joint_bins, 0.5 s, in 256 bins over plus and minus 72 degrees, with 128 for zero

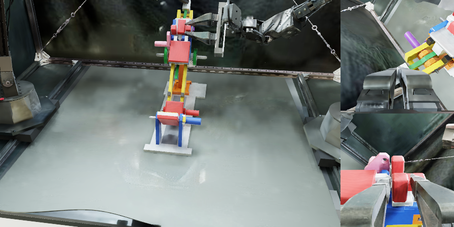R joints -36 -1 42 -46 -52 -16, 173 -22 260, 2 100 1, 68 -2 73, 19. L joints 34 9 -14 -9 52 85, 295 -3 307, 23 -63 -74, -59 52 -63, 0. Camera -745 -87 587, 82 11 -56, 13 -99 0

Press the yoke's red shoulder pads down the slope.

130 129 130 131 127 124 71 128 128 128 128 128 128 0
